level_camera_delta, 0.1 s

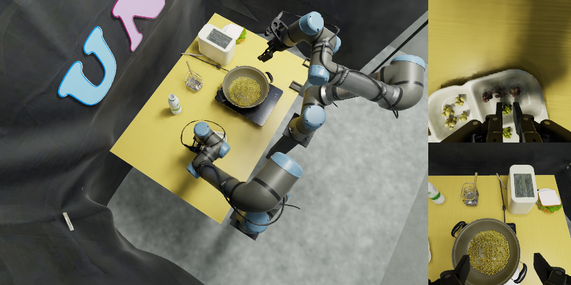R 238 1026 722, -40 88 25, 53 0 85, 87. L -46 1410 365, 0 100 0, -89 0 45, 18. Camera 1440, 1 97 26, 100 -1 0

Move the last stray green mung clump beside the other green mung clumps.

R500500500 L501511499500500500501
